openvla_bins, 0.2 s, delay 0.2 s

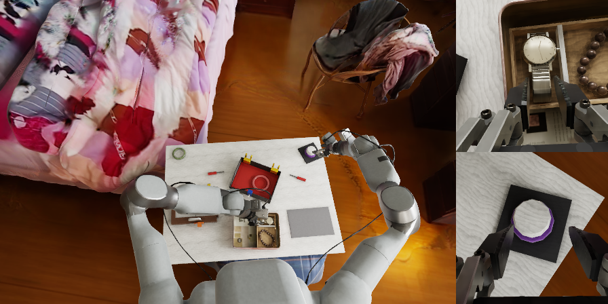R 438 -14 1444, -31 3 95, 78 -56 27, 57. L 152 308 1334, 45 40 80, -6 90 -42, 24. Camera 1391, -1 -44 -90

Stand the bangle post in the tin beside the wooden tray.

128 128 128 128 128 128 147 128 123 118 128 128 128 60
